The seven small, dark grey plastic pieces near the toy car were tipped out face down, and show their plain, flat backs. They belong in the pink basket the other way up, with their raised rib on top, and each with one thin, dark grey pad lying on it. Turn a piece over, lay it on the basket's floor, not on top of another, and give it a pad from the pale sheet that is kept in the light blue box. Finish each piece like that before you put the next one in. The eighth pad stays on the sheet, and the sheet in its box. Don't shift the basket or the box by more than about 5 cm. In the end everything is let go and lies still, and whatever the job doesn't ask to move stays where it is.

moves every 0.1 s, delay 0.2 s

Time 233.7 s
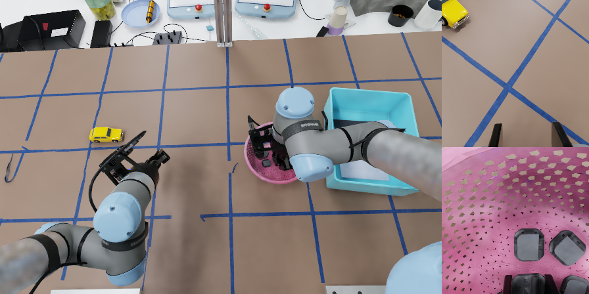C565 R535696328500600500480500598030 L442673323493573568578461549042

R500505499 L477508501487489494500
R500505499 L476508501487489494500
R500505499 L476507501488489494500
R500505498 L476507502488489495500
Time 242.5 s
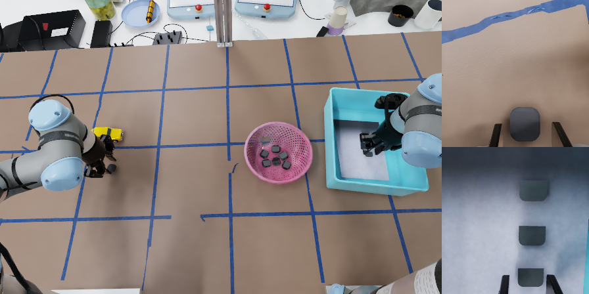C565 R609695333500600501600500491034 L400697326500600500522500598042

R500502499
hold
hold
hold
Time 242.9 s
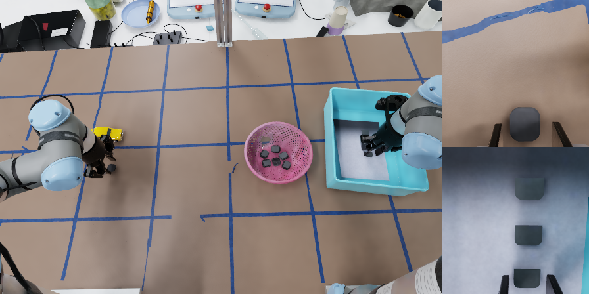C565 R609696333500600500600500491034 L400697326500600500522500598042

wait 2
R500500500 L499500500
R500501500 L498501500
R500502500 L498501500
R500503500 L497502500500501499500
R500503500 L498503500
R500504500 L498503500
R500504500 L498504500
R500504500 L499504500
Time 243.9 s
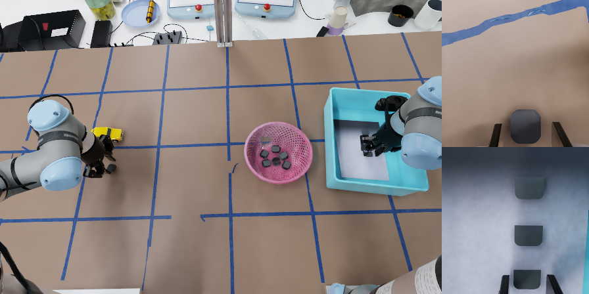C565 R609697332500600500600500491034 L399697326500600500522500598042

R500504500 L499504500
R500504500 L500504500
R500504500 L500504500
R500504500 L500504500
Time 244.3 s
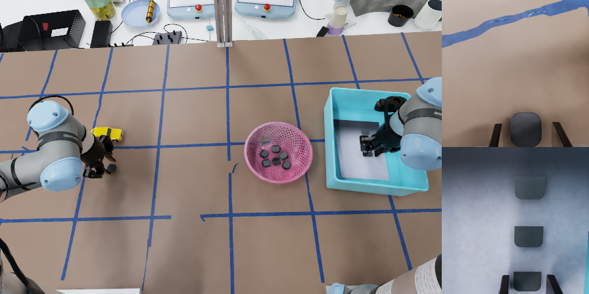C565 R609698332500600500600500491034 L399698326500600500523500597042

R500504500 L500504500
R500504501 L500505500
R500503501 L500505500
R500503502 L500505500
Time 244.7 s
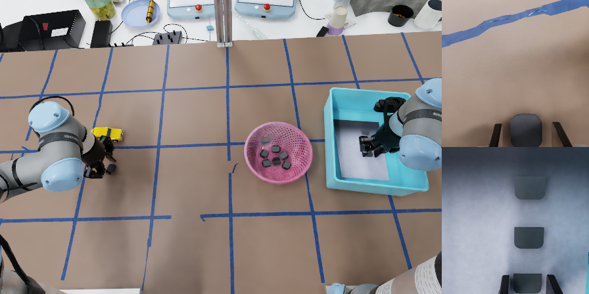C565 R609699332500600500600500491034 L399699326500600500523500597042

R500502502500499500483 L500503500500500500460
R500501502500499500483 L500502500500500500460
R500501501500499500483 L500501500500500500460
hold
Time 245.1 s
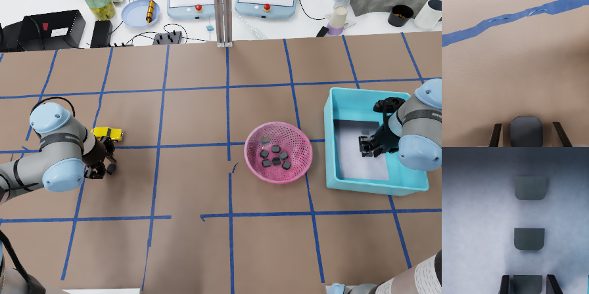C565 R609699333500600500600500491034 L399700326500600500523500597042

R500499499499500500492 L500501500500500500471
R499498499499500500495 L500501500500500500475
R499498499500500500495 L500501500500500500475
R500499500500500500495 L500501499500500500475
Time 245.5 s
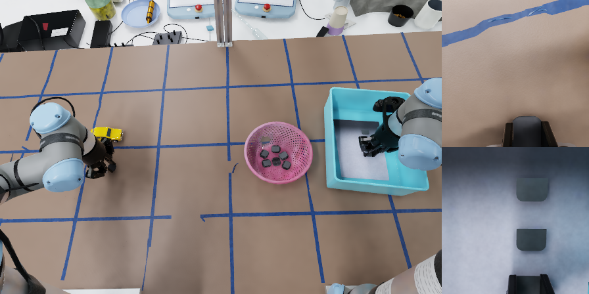C565 R609699333500600500600500491023 L399700326500600500523500597025

R500499500
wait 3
R500494500 L500495499
R500488500 L501489499
R499483500 L503483499
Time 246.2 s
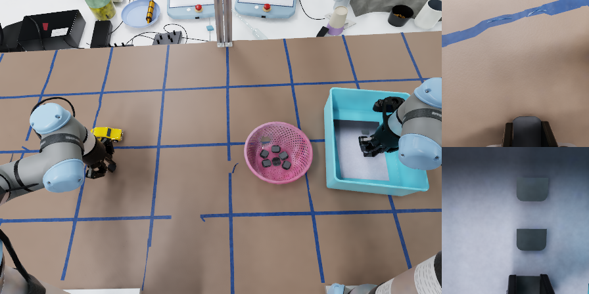C565 R609699333500600500600500491023 L399700326500600501523499597025

R498479500 L504479500
R495478501500499500490 L507477501
R493478500 L509476501
R490479500500495500490 L511477501
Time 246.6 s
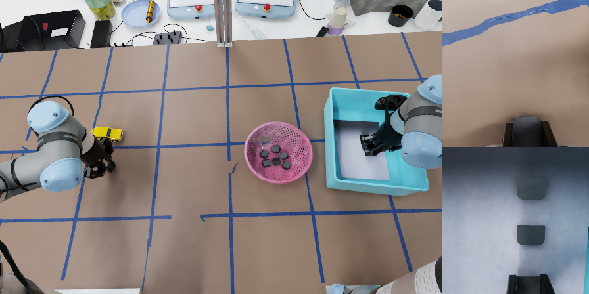C565 R609695333500600500600500491023 L399697326500600500523500597025

R487480500500492500490 L512477501501501501490
R485482500500487500490 L513478501502502502490
R484483500500484500490 L514478501503503502490
R483483499500480500490 L514478501504504502490
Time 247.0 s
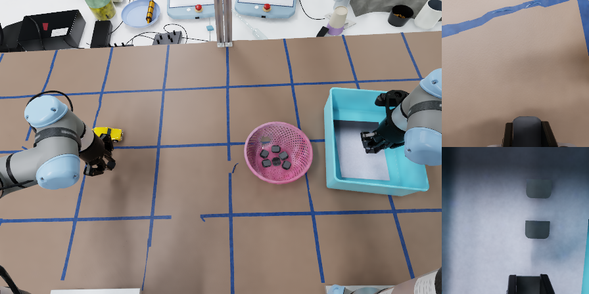C565 R607690333500600500600500494023 L402692326500600500523500597025

R483484499500477500490 L514478500505504503490
R482484499500474500490 L515479500506505503490
R482484499500473500490 L515480500507506503490
R482484499500472500490 L515480500509508504490
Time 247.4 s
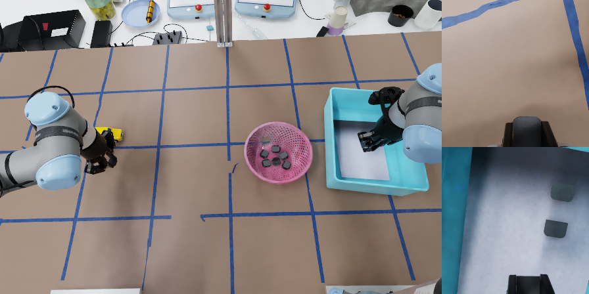C565 R603686332500600500599500510023 L405687326499600503526497597025

R482484499500472500490 L515480500510509504490
R482484499500472500490 L515480500511510505490
R482484500500472500490 L515479500512510505490
R482484500500473500490 L515479500512510506490
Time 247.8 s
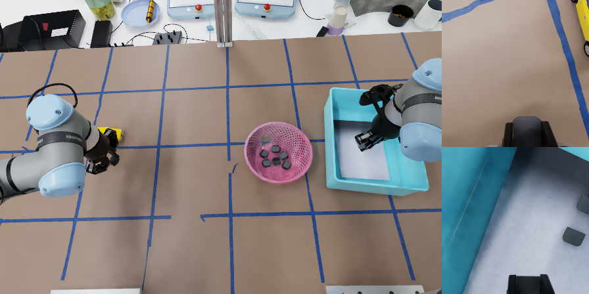C565 R598683332500600500595500532023 L409682326496599510531491595025

R482484500500473500490 L515479500512510506490
R482484499500473500490 L515479501512510506490
R482484499500472499490 L515479501512511506490
R482484499500472499490 L515479501512511506490
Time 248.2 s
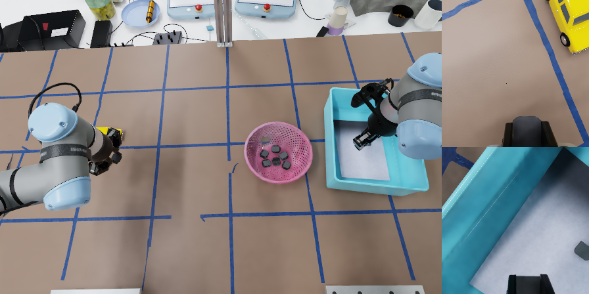C565 R594679332499600500585500553023 L412678326493598520540484590025

R482484499500472499490 L515479500512511506490
R482484499500472500490 L515480500512511506490
R482484499500472500490 L515480500513511506490
R482484499500472500490 L515480500513511505490
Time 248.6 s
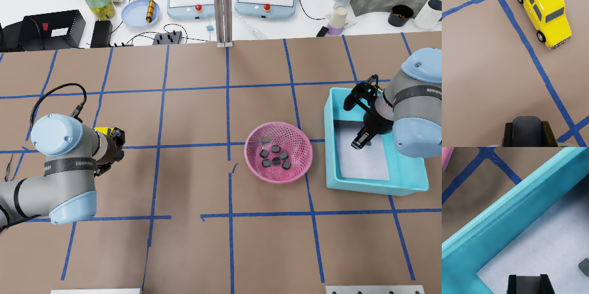C565 R589675331500600500570500571023 L416673326491595531549477584025

R482484499500472500490 L516479500513511505490
R482484499500472500490 L516479500512511505490
R482484499500472500490 L516479500512511506490
R482484499500473500490 L516479500512511506490
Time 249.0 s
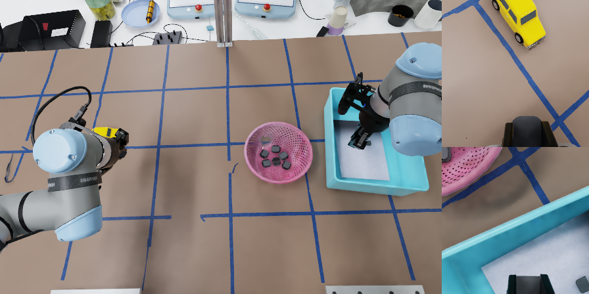C565 R585672331500600500552500586023 L420668326490590541557471577025

R482484499500473500490 L516480500512510506490
R482484499500473500490 L512484500510508504490
R483485499500473500490 L509489500507505503490
R486488500500479500490 L505493500504503502490
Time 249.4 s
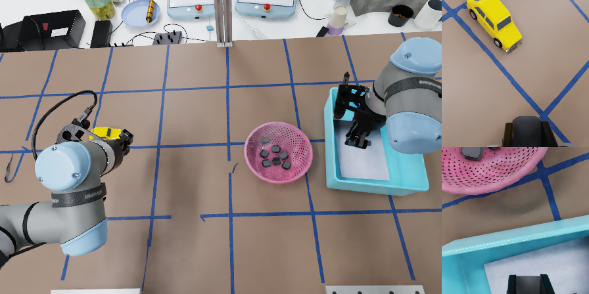C565 R581668331500600500531500595023 L424664326490585551565467568025

R487489500500480500490 L503496500
R488489500500481500490 L501498500
R489490500500482500490
R489490500500483500490
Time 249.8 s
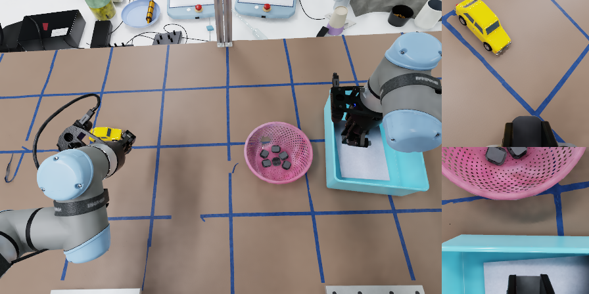C565 R577665331500600500512500599023 L425662326490583555568465565025

R489490500500485500490
R490491500500486500490
R491492500500488500490
R491492500500489500490
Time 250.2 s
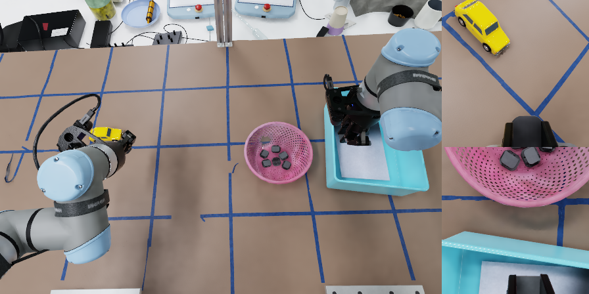C565 R575663331500600500498500600023 L425662326490583555568465564025

R492493500500491500490
R492493500500493500490
R493494500500494500490
R494494500500495500490
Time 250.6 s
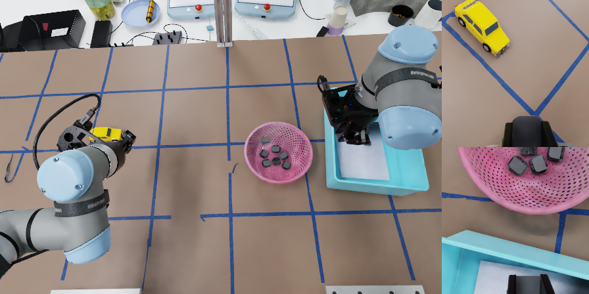C565 R572661330500600500488500599023 L425661326490583555568465564025

R494495500500495499490
R495496500500496499490
R496496500
R497496500
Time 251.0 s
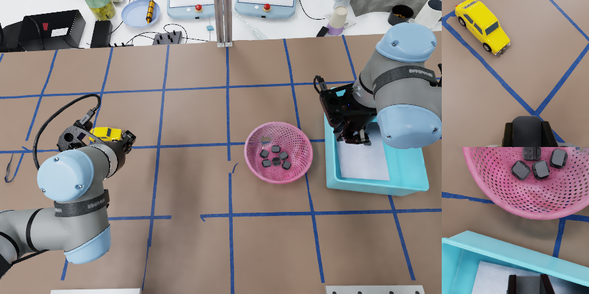C565 R571660330500600500484500599023 L425662326490583555568465564025

R497496500
R497496500
R497497500
R497497500500499500490
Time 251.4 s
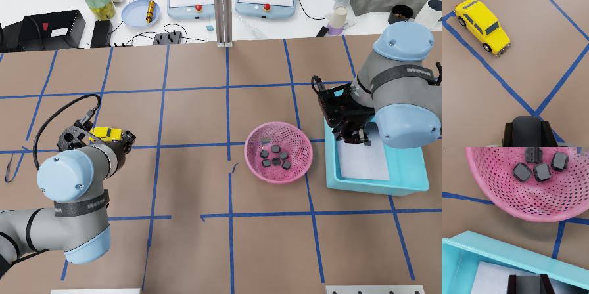C565 R570659330500600500482500598023 L425662326490583555568465564025

R497497501
R497497501
R496496501
R496496500500499500490
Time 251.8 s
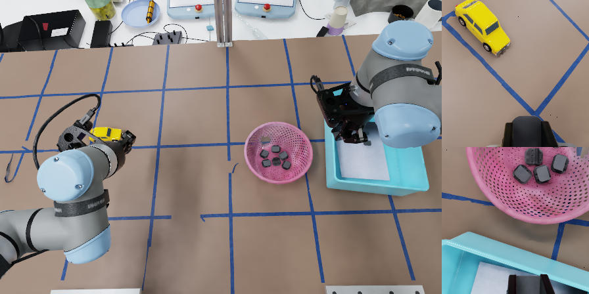C565 R569658330500600500482500598023 L425662326490583555568465564025

R496496500
R497497500
R498498500
R499498500
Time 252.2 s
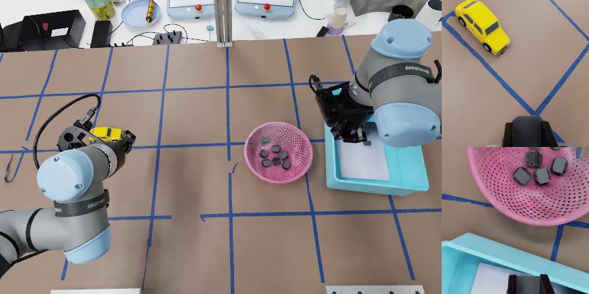C565 R569658330500600500481500598023 L425662326490583555568465564025

R499499501
hold
hold
hold
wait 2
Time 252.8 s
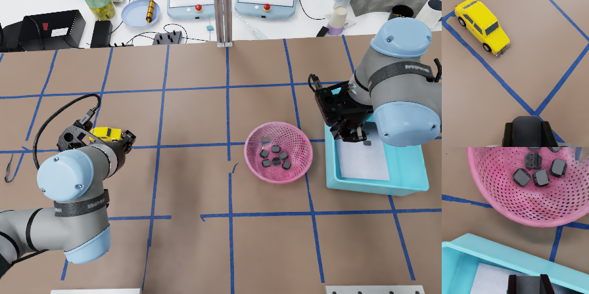C565 R568657330500600500481500598023 L425662326490583555568465564025

hold
R491512502
R468539506
R437574506
R410606499
R423591497
R419595487
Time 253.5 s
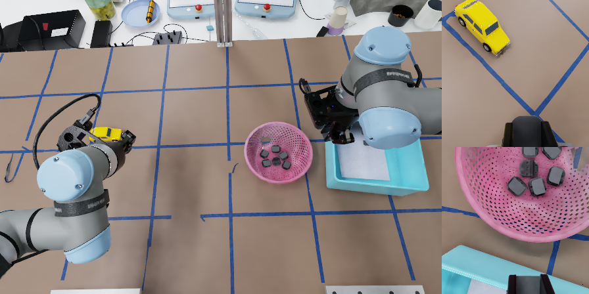C565 R561665332500600500481500598023 L425662326490583555568465564025

R434578483
R452557485
R469536489
R484520493
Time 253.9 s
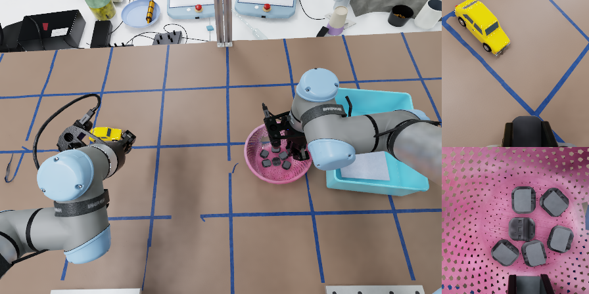C565 R542687330500600500481500598023 L425662326490583555568465564025

R492510496
R497505498
R499502499
hold
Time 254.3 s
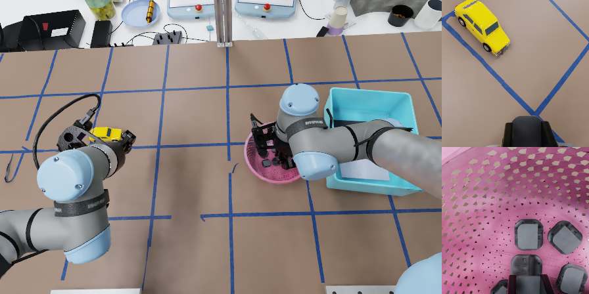C565 R536694328500600500481500598023 L425662326490583555568465564025

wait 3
R500500500 L505496500503503501490
R499500500 L510493499506505502490
R498501500 L515489499509508504490
R498501500 L518487498510509505490
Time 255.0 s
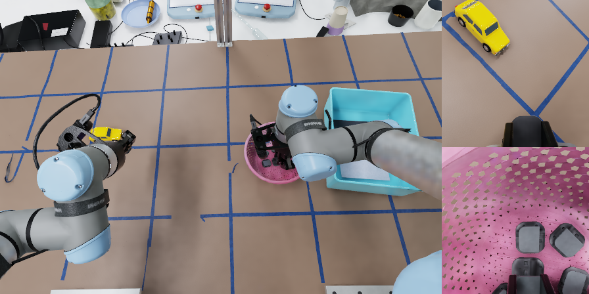C565 R536695328500600500481500598023 L425661326490582556569465564025

R497502500 L520487498511510505490
R497503500 L521488498512511506490
R497503500 L522489497512511506490
R497503500 L522491497512511506490
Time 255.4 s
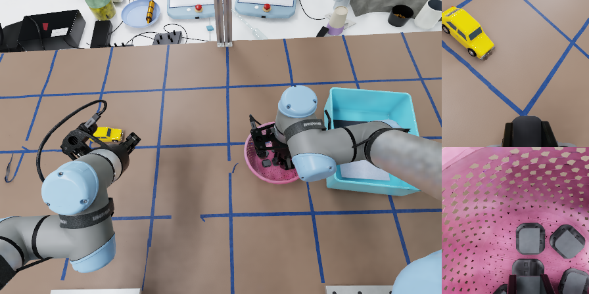C565 R536695328500600500481500598023 L429658326492577563574462556025

R498503500 L523492497512511505490
R498503500 L523494496512511505490
R499503500 L524495496512511505490
R499504500 L525497496512511505490
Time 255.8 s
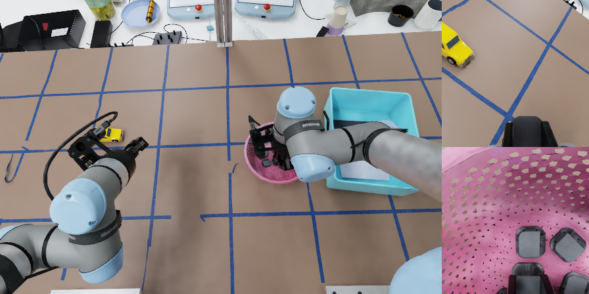C565 R535696328500600500481500598023 L435656325495570571580461545025

R499504500 L525498496512511506490
R499504500 L525499495512510506490
R499503500500500500514 L525499495512510506490
R499502500500500500508 L524499495512510506490
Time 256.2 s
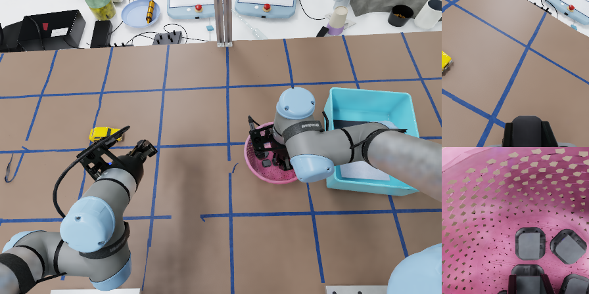C565 R535696328500600500481500598023 L440655325499562578586460533025

R500501500500500500508 L524499495512511505490
R500501500500500500508 L524499495512511505490
R499495500500500500506 L525500495512511505490
R499489500 L526500495512511506490
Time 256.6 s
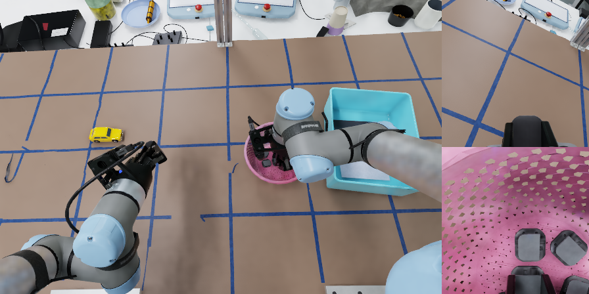C565 R535697328500600500481500598029 L446655324503554584590462522025

R499483500 L526500495513511506490
R499477501 L525500495512511506490
R497476500499500501500 L525500495512511506490
R494475500497501501500 L525499495512511506490
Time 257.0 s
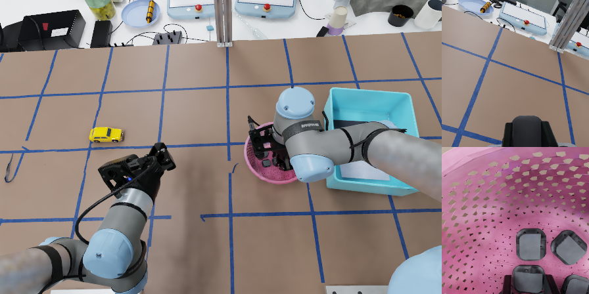C565 R535695328500600500481500598030 L452654323508545589593464509025

R492475500495501501500 L525499495512511505490
R491476500494502501500 L525499494512511505490
R488476499490503502500 L525499495512511505490
R487477498486505502500 L525499495512511505490
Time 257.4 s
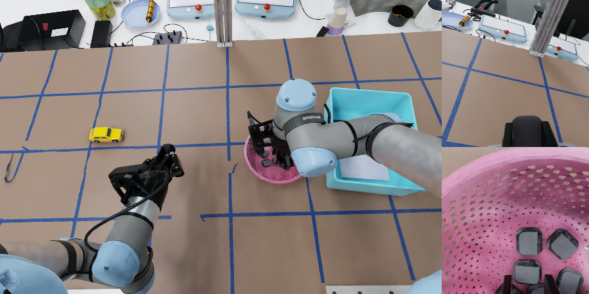C565 R534690328500600497481502598030 L458654322515537592595468497025

R484479497481507503500 L525499495513510506490
R483481497478508503500 L525499495513510506490
R481482496476509504500 L525499495513510506490
R481483497475509504500 L525499495512511506490
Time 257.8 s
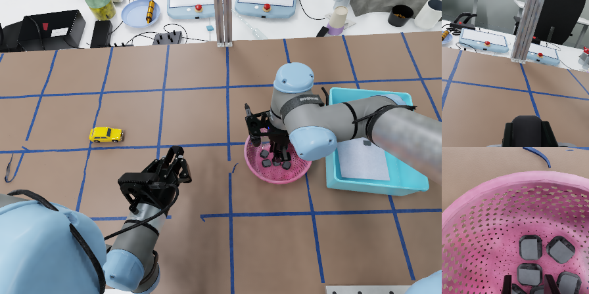C565 R531685327498599487484513598030 L464654321522528594595473486025

R481483497474509504500 L526500495512511506490
R480483497473509504500 L526500495512511505490
R480483497473510504505 L526500495512511505490
R480483497473510504505 L525499495512511505490
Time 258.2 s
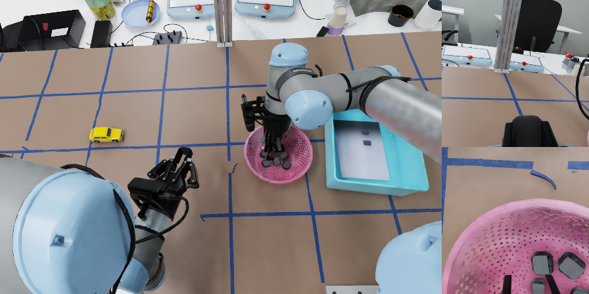C565 R526681326493594467491532594030 L470654319529519594595480475025

R480483497473510504507 L525499495512511505490
R480483497474510504507 L525499495512510505490
R480483497474510504506 L525500495511509505490
R480483497474510504500 L525500495510509505490
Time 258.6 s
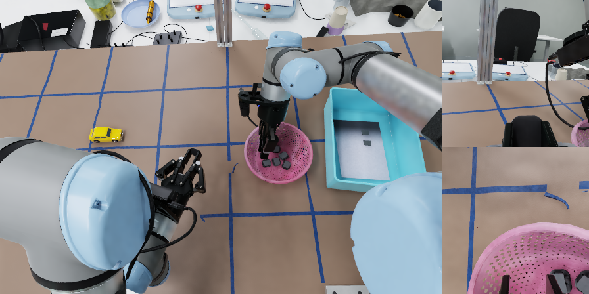C565 R521677325486584447496553585035 L476654318537511592593487465025

R480483497473509504500 L525500495509508504490
R479483498473509504500 L525500495508507504490
R479483498473509504500 L524500495507506503490
R479483498473510504500 L522500496506505503490
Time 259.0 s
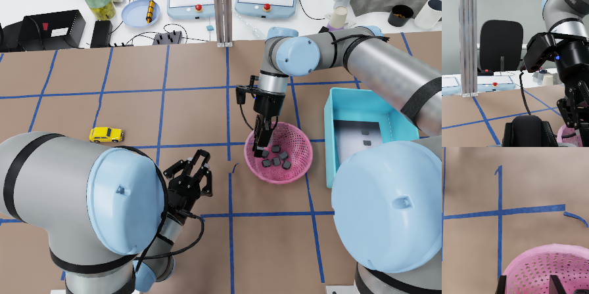C565 R516674324479570432500570572039 L482654317543505590590494457025

R480483498474510504505 L521500496504504502490
R480483498474510504505 L519500497503503502490
R480482499474510504507 L517500498502502501490
R481482499473509504507 L516500498
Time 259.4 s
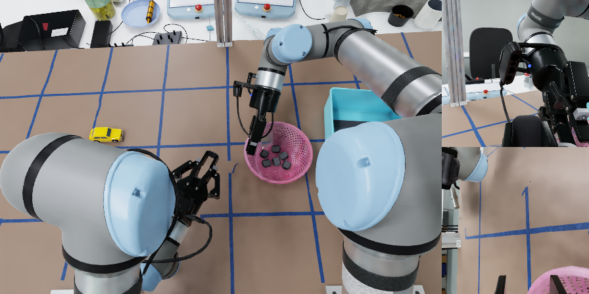C565 R511670324471552420503584554039 L487653316547501588588498453025

R482480499473509504500 L515501499
R483480498473509504500 L514501499
R485478498474509504500 L513500500
R486478498475509503500 L511500500
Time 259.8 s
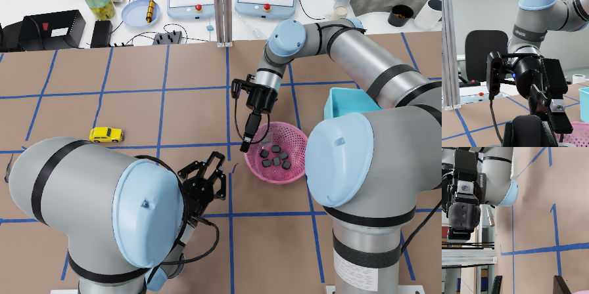C565 R506666323463532413503594534046 L491653316548500588588499452025

R490482499481507503500 L509500501
R492483499485506502500 L507499501
R495484499489505502500 L506499501
R496484499491504501500 L506499501
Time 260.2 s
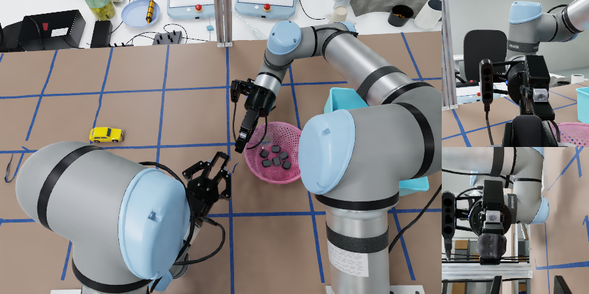C565 R503661322457513411502599514046 L494654316548501588588500452025

R497484499492503501500 L506499501
R497485499493503501500 L505500501
R498486499494502501500 L505500501
R498487499495502501500 L504500501
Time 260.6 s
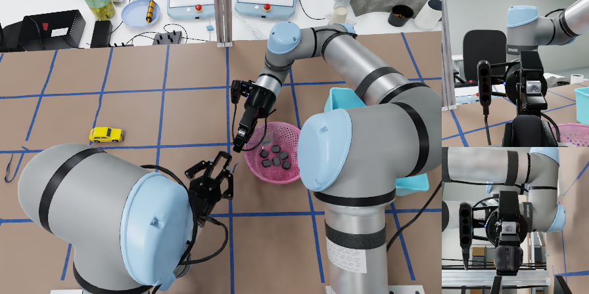C565 R502657322454505412501600505046 L496654316548501588588500452025

R499490499496502501500 L503500501
R499493500497501501500 L504500501
R500496500 L505500502
R500497501 L506499502
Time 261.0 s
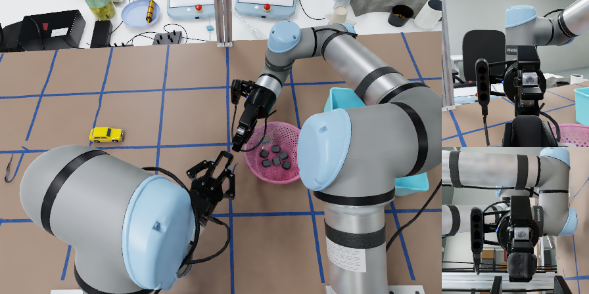C565 R501654321452501412500600501046 L496654316548500588588500452025

R500498501 L506499503
L505499503
L504499503
L504499503
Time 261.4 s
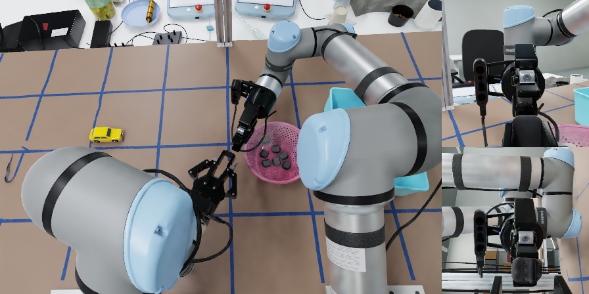C565 R501654321452500412500600500046 L498654316548501588588500452025

L503499503
L503499503
L503499503
L503500503
